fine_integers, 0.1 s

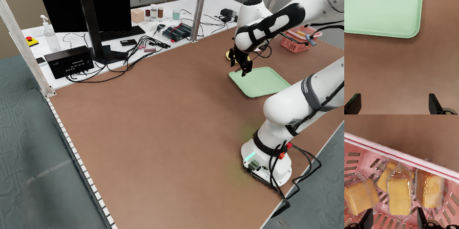R 453 -815 176, -4 15 -99, 18 -97 -16, 62. L 344 324 208, -6 -25 -97, -97 24 0, 89. Camera -44 1165 767, 47 -48 -75, -63 -77 10
45348,-81498,17638,-29723,-2760,439,6156,34378,32374,20844,18052,-23068,2336,8880

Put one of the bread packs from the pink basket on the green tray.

45858,-81704,17245,-29722,-2713,259,6184,33802,35032,25277,17670,-22787,2838,8880
